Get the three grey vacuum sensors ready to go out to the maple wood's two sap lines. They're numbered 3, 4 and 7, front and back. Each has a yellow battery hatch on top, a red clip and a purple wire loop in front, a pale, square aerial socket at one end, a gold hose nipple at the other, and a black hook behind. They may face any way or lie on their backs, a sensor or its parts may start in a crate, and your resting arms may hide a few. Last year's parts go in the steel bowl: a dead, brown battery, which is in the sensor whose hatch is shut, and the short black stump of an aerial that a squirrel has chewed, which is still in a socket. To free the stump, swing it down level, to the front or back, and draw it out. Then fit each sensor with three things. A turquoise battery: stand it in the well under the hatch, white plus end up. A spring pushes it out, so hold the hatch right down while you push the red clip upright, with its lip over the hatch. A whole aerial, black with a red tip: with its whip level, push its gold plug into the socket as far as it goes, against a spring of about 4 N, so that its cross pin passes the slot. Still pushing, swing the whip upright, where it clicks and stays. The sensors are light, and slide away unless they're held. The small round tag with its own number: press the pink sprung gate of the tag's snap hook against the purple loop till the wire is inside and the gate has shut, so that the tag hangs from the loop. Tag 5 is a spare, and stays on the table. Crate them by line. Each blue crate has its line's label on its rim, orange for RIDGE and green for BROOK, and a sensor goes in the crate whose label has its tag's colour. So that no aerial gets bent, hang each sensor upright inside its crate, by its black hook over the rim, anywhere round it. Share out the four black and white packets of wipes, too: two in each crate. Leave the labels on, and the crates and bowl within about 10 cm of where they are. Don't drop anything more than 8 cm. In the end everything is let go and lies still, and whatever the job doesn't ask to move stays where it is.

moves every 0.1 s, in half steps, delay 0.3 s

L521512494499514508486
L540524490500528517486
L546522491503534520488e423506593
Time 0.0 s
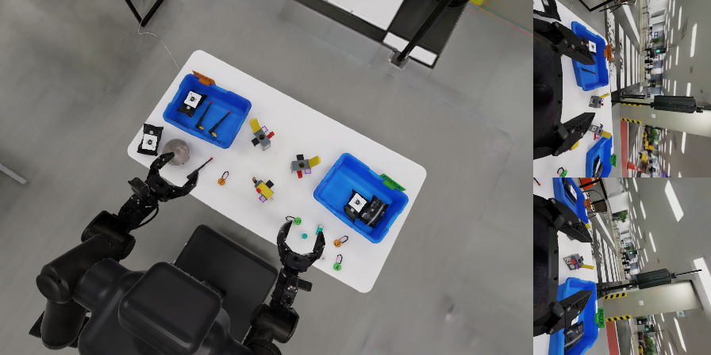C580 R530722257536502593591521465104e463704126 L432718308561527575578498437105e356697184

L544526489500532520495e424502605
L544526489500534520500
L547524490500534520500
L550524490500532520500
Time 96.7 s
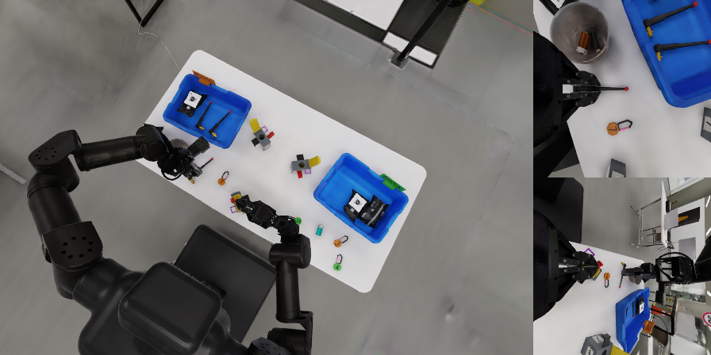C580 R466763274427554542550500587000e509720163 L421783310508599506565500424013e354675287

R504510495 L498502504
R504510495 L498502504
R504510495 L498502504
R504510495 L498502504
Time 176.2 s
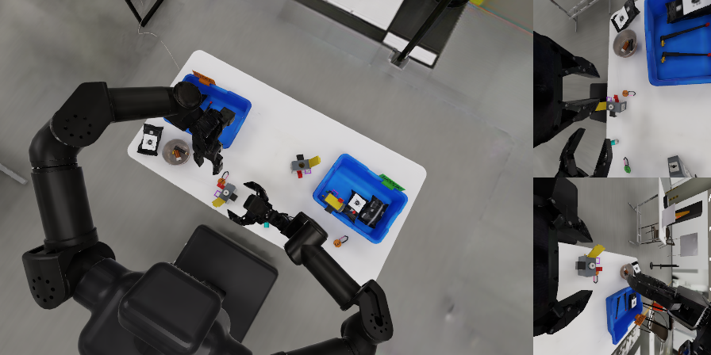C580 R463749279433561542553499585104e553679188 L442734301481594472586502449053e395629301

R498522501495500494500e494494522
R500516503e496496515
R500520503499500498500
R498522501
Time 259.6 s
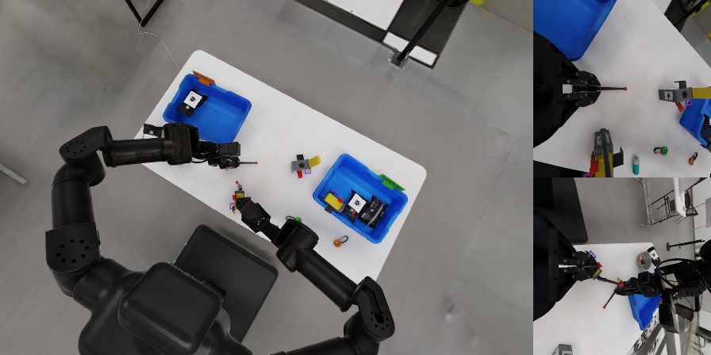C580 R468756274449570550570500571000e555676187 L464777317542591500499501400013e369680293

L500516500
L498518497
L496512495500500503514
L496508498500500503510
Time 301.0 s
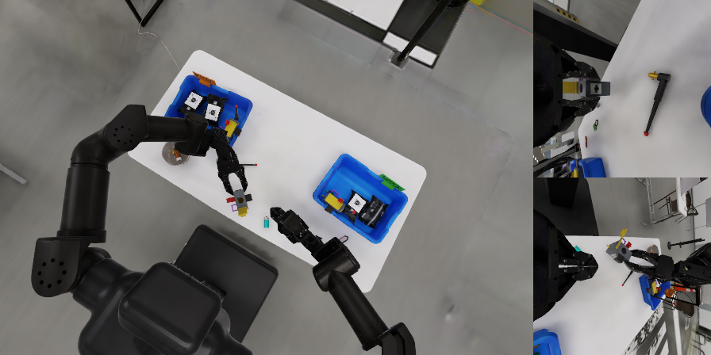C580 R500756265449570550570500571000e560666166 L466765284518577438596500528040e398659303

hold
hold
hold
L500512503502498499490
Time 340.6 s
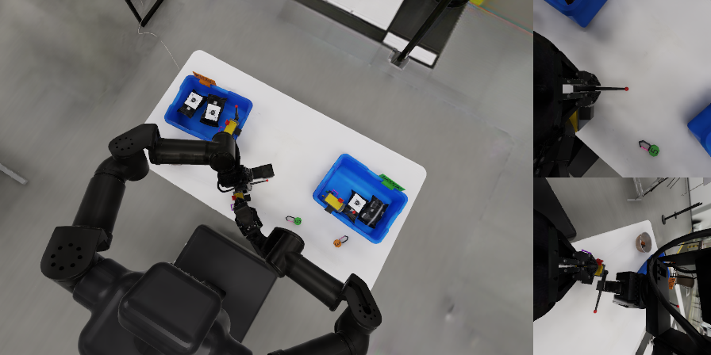C580 R467763276466570563588501547000e551684187 L476774293512599504521501402013e400681296

R504512492
R504512492
R504512492
R504512492
R504512492 L500494500502498483490
R504512492 L500488500506498468490
R504512492 L499484498507500462490
R504512492 L498482497508500461490
R504512492 L496482498508500461490
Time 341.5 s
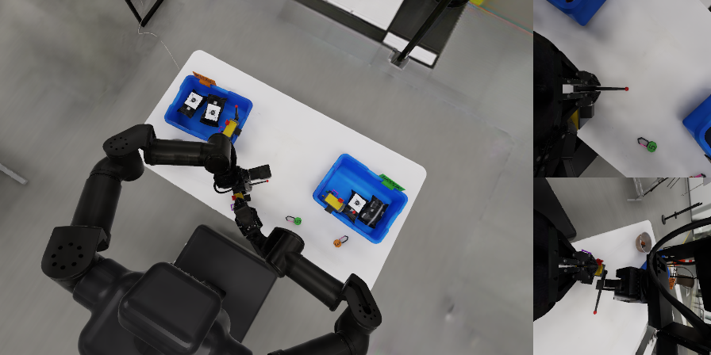C580 R467763276466570563588501547000e551684187 L476773292520598505521500402013e394681296

R504512492 L495482496508500461490
R504512492 L493484498508498461490
R504512492 L492486496508500461490
R504512492 L491486494508500461490
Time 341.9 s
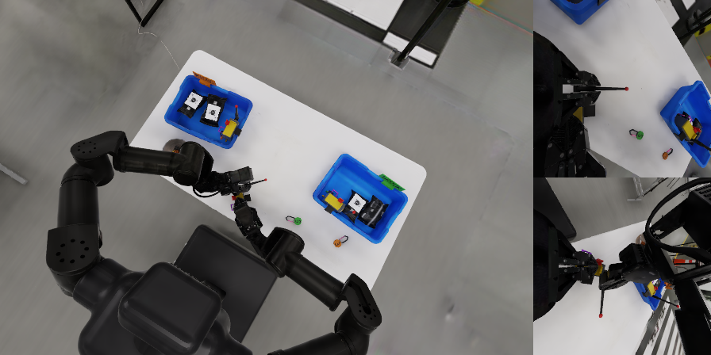C580 R467763276466570563588501547000e551684187 L476769292547588510521500402013e372682292

R504512492 L489486496508500464490
R504512492 L486488495508500464490
R504512492 L486488495508500461490
R504512492 L486490495508500461490
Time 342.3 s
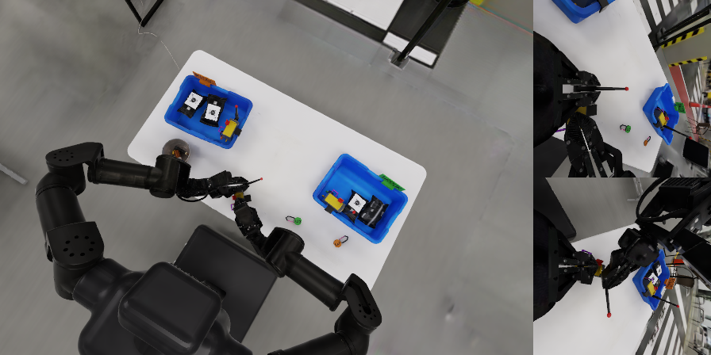C580 R467763276466570563588501547000e551684187 L475766292570570516522500402013e356681285

R504512492 L486492495507500462490
R504512492 L485492496508500464490
R504512492 L485492496510500463490e501548462
R504512492 L486494495510500463490e512558459
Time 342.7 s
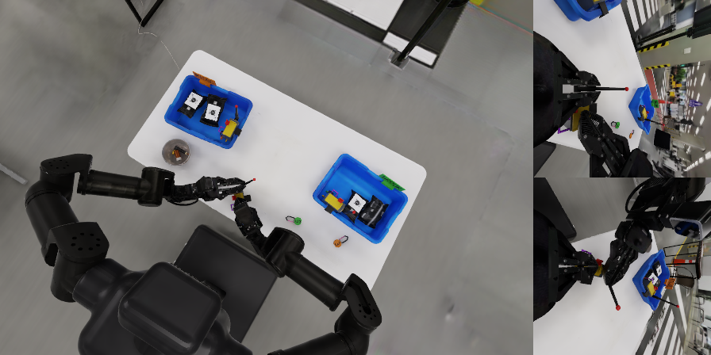C580 R467763276466570563588501547000e551684187 L472763291586547519522499403013e348683278

R506512491 L486494495508500464490
R506512491 L492496496508502477490
R504512492 L490496497508502477490
R504512492 L488496497510500470490
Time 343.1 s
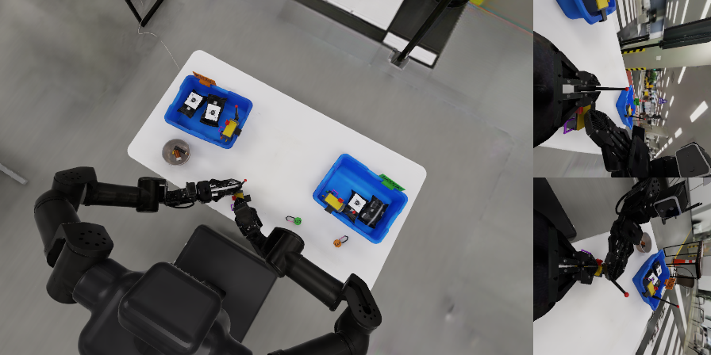C580 R467763276466570563588501547000e551684187 L468761291596518522523498403013e350694270

R506512491 L490496497508500477490
R506512491 L497498500504502489490
R504512492 L500498503504502495490
R504512492 L500498503503500498514
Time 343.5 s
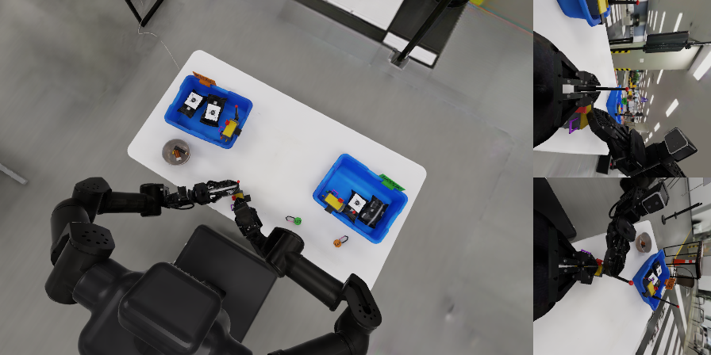C580 R467763276466570563588501547000e551684187 L467761290597502523523498403013e356703265

R506512491 L500498500502500499510
R506512491 L500498500503500500507
R504512492
R504512492
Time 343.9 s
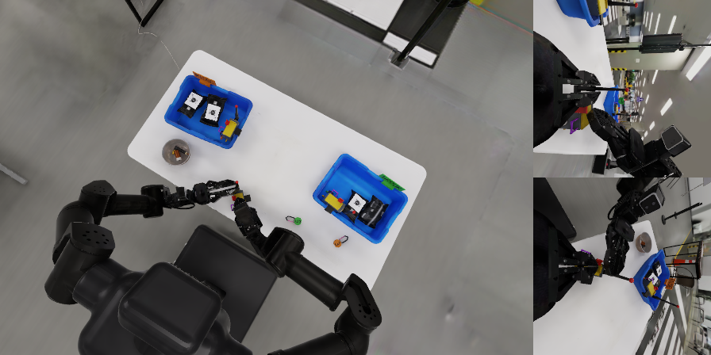C580 R467763276466570563588501547000e551684187 L466761290597498522522498403017e358706263

R506512491
R506512491
R504512492
R504512492
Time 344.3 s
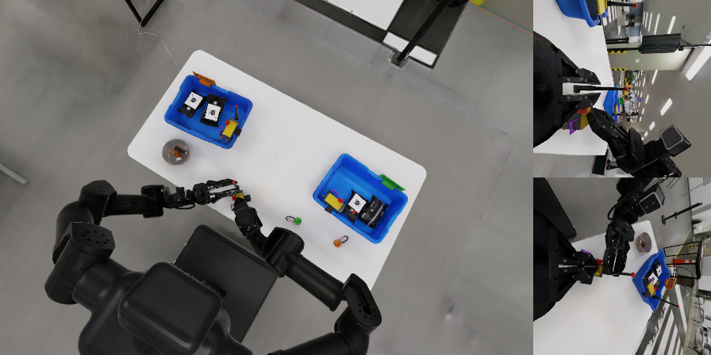C580 R467763276466570563588501547000e551684187 L466761290597497522522498403020e358706263

R506512491
R506512491
R504512492
R504512492
R506512491
R506512491
R504512492
R504512492
R506512491
R506512491
R504512492
R506488491499502498500 L480494497
R506464491 L460488493
R525454486498510501500 L443486488
R544454485500518503500 L441484482
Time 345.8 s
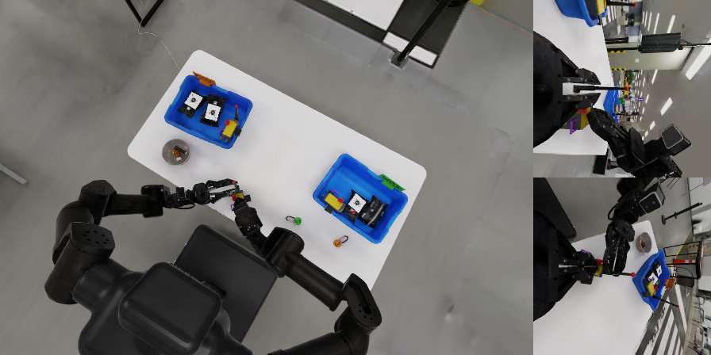C580 R467763275466570563588501547000e551684186 L466760290598497522522499402020e357705264

R558476474494522502500 L452484479498500507480
R560488473492524503500 L464484475495502514480
R564496475492526503540 L488482467492502523488
R564498472491528502540 L504484459491502532500
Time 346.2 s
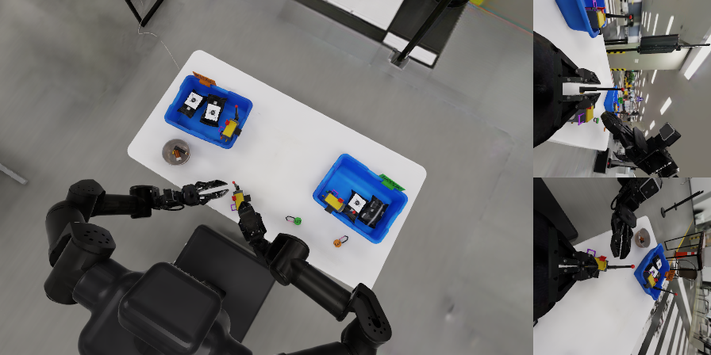C580 R474757271472572563592503538000e554680181 L455757288597499522522500403017e350699264

R562498473493528500540 L520476457491502532500
R562500473494526502526 L524480462491502532500
R564504472492526503514 L530484463491502532500
R565504474492528503506 L532486469492502533500
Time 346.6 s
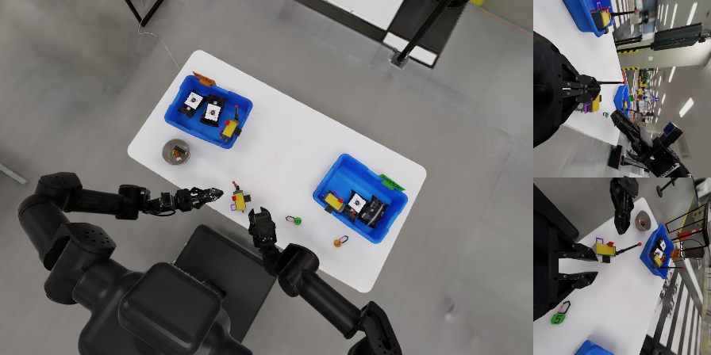C580 R487756265483576563598506519032e557676171 L453756282596520521522500402000e340685268

R564504475494528502500 L537488472493502530500
R565506474493526500500e504474472 L539492478494502529500
R565508474491526502500e505474476 L526492485496502515500
R566506475491526502500 L516486495
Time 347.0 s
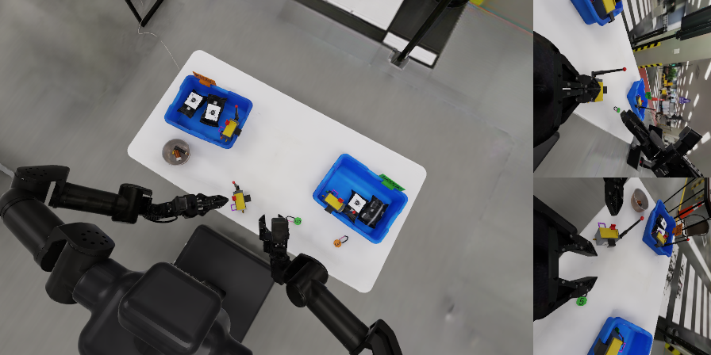C580 R501757258494579561600509499051e558672162 L458756275587546518521499402000e337674272

R568508474491528502500
R568508474493528500500
R566510475493528500500
R566510475491528502500
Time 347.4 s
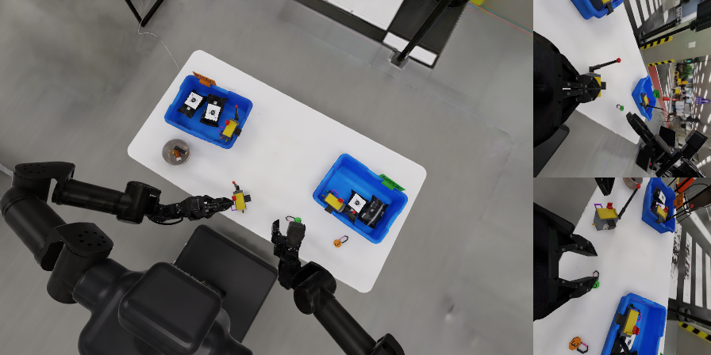C580 R514760252504583555597510479051e558667156 L462755272582554516520500402000e338674274

R568510477493526500500
R569510475493526500500
R568512474491528502500
R569512475493528500500
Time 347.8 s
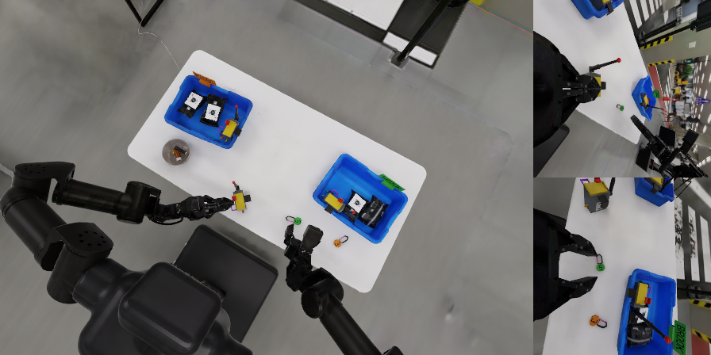C580 R529762246514587547590509457051e558664151 L462755272582554516520499402000e338674274

R569514475493528500500
R568516474491528502500
R569514475493526500500
R570514477492526499500
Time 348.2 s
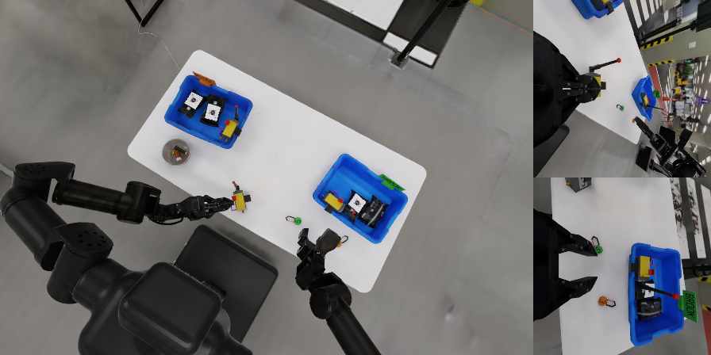C580 R540765241520590539581507441051e558662148 L462755272582554516520499402000e338674274

R543508488496516498500
R537506492497514500500
R539510488496518501500
R544510489497518500500
